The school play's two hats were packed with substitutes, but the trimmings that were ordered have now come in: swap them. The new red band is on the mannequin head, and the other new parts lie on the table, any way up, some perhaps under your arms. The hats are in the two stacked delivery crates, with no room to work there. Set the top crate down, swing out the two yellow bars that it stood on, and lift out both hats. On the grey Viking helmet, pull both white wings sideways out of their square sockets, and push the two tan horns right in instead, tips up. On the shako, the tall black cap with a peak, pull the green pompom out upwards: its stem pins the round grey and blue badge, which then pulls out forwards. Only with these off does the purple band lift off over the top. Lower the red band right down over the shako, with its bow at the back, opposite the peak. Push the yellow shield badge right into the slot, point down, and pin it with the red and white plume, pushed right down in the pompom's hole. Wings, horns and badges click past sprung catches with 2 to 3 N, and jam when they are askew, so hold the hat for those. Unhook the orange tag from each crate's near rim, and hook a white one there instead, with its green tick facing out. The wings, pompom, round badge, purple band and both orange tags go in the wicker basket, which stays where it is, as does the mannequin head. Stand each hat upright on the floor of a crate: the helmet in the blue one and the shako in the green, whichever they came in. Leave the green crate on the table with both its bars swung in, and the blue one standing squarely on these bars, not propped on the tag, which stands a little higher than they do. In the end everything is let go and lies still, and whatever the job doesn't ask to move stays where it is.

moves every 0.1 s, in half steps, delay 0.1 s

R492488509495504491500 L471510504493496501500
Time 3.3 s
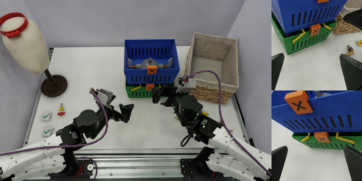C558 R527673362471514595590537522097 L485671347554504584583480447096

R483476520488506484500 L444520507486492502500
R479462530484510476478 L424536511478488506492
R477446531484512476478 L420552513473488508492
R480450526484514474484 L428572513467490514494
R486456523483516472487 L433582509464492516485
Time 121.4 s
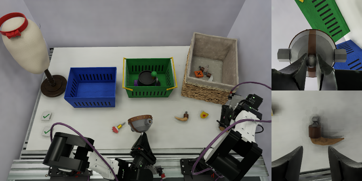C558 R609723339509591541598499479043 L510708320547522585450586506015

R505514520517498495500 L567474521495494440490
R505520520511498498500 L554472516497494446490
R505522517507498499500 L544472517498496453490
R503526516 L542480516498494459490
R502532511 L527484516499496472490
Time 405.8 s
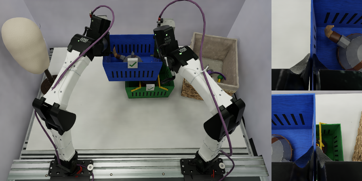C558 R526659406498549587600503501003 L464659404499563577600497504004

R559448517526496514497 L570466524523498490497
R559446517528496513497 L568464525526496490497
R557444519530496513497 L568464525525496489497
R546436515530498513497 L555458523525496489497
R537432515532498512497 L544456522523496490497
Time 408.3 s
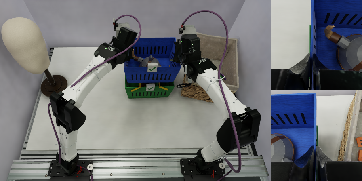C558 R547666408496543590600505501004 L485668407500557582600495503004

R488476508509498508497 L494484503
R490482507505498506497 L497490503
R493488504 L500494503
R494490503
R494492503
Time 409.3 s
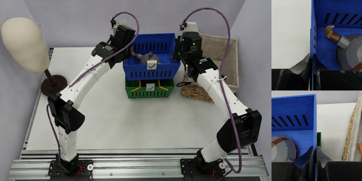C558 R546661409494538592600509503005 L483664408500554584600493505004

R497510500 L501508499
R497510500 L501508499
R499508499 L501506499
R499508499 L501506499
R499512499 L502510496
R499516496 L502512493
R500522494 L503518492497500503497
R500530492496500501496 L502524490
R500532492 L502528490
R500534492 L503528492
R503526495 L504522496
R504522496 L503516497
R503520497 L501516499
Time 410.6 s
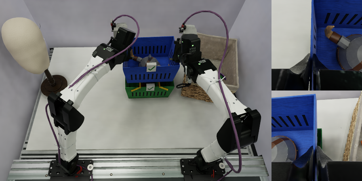C558 R546665409493541591599510503005 L483668406499557582600493505004

R503518497 L503514500
R504518496 L503514500
R504518496 L503514500
R504520496 L503514500
R504518496 L503512500
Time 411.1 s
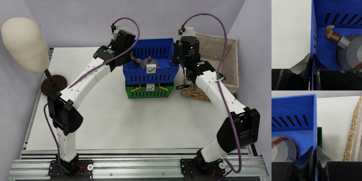C558 R545668409493541591599510503005 L483671406499557582600493506004

R506516495 L503512500
R506520495 L503516500
R506518492 L504514499
R506518492 L506514497
R508516491 L506512497
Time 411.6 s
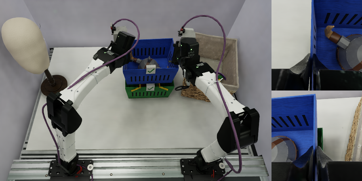C558 R545669409493539592599510503005 L483672407499556583600493506004

R508516491 L506512497
R508516491497502497522 L503512497499502501523
R508516491497502497522 L504512499499502501523
R508518491496500496519 L503512497498502504520
R516542488488502487500 L493518493495502510500
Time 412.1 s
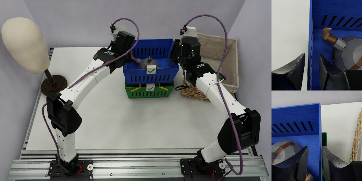C558 R544663410490532594598517504025 L484671408501554584599489506025

R519570491480502480500 L491522490492502512500
R517576492477502480500 L491518490494502511500
R516562494480502480500 L492510491495502510500
R515528487482502483500 L492488483495502510500
R513498478484502488500 L493462474497502508500
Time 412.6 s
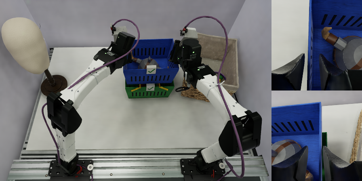C558 R544666409490534594599515505026 L484672407501555584599490506025

R512458468491502492500 L495434467498500507500
R508418466 L496406466
R505420452 L494420457
R508436440 L490458450
R509452433 L487496447494494505500
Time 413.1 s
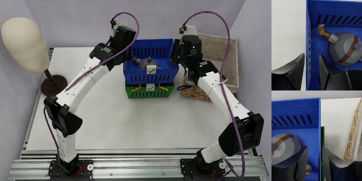C558 R544662405491540591599511505026 L485660401502554584600491503025

R513464448 L488504463496494504500
R512480457 L486502469497494503500
R510494464496506498500 L488498478499492501500
R509500465494506500500 L491500478499492501500
R509494465497504500500 L494500478499494501500
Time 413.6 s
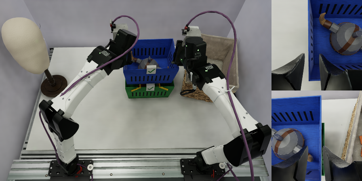C558 R544657397491539592599510506026 L484659394502555583600493502025

R512488465 L491500478499494501500
R512486465 L490500480499494501500
R508486466 L490498482500492500500
R507488472 L492500485500492500500
R507492478499506501500 L492502491500494500500
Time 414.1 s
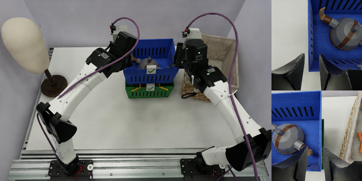C558 R545656393491539592599509506026 L485657390502555583600493502025

R509494484497506503500 L492504497499494501500
R508494485497506503500 L492506500499494501500
R508492488500506503500 L493504501499494501500
R508490488501506504500 L493504501500494500500
R506488489501504504500 L494502503
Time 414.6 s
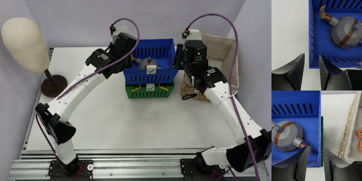C558 R545657392492541591600508505026 L484658389501556583600494503025

R505488493 L497502503
R503494497 L497502503
hold
hold
R500496503
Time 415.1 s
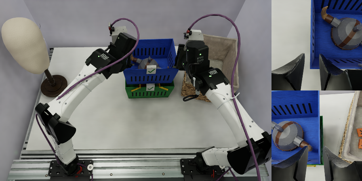C558 R546656391493540591599510503026 L484657389500555583600493505025

R500496503
R500496503
R500496503
R500496503
R500496503
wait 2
R500504503
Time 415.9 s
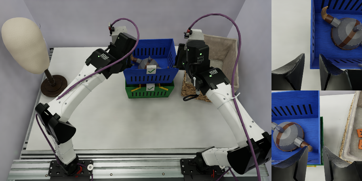C558 R546655391493540592599510503026 L484657389500555583600493505025

R500504503
R500504503
R500504503
R500504503
R499504501
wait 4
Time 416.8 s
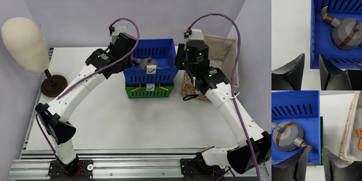C558 R546655391493540591599510503026 L484657389500555583600493505025

hold
hold
hold
hold
hold
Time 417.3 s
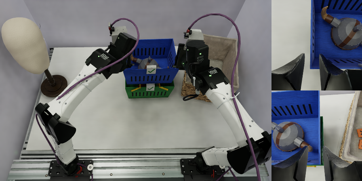C558 R546655391493540591599510503026 L484657389500555583600493505025

done
